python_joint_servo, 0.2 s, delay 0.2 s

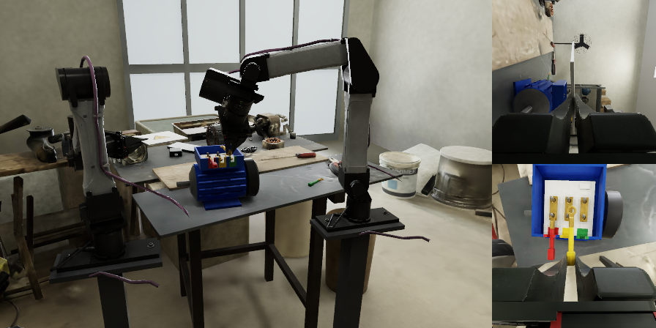R joints 74 92 82 -60 41 65, 180 -7 197, 70 6 -71, 4 -100 -5, 12. L joints 13 98 30 66 64 -90, 352 221 188, 64 -77 -1, 2 1 100, 4. Camera -779 217 484, 91 -26 -32, -27 -96 0
right.servo_j([1.287, 1.607, 1.428, -1.047, 0.715, 1.134])
right.gripper.move(0.012)
left.servo_j([0.228, 1.706, 0.528, 1.151, 1.111, -1.570])
left.gripper.move(0.004)

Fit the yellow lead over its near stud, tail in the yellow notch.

right.servo_j([1.317, 1.659, 1.462, -1.071, 0.765, 1.221])
right.gripper.move(0.000)
left.gripper.move(0.000)
